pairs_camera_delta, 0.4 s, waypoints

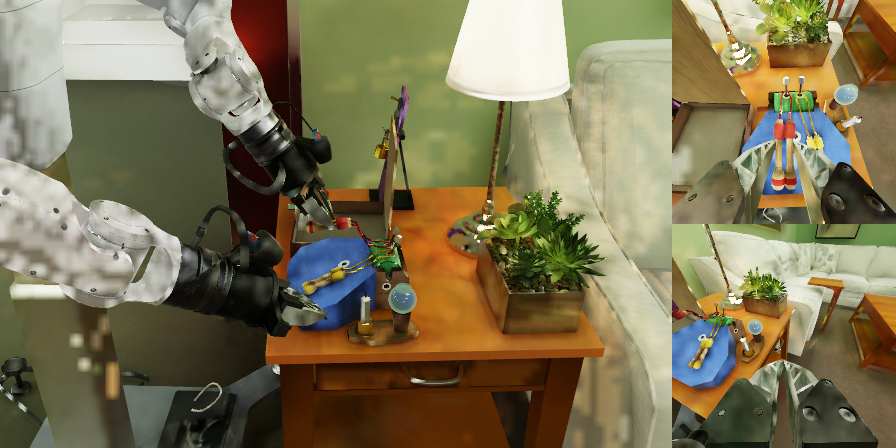R -29 126 866, 78 30 55, 39 45 -80, 7. L -13 -7 1128, 56 73 40, 0 48 -88, 21. Camera 681, 0 -87 -49

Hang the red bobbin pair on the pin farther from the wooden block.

R: position x=+0 y=+0 z=+0 | L: position x=-17 y=+42 z=+41 rotation rx=+2.7 ry=+11.6 rz=-5.5 grip=-5
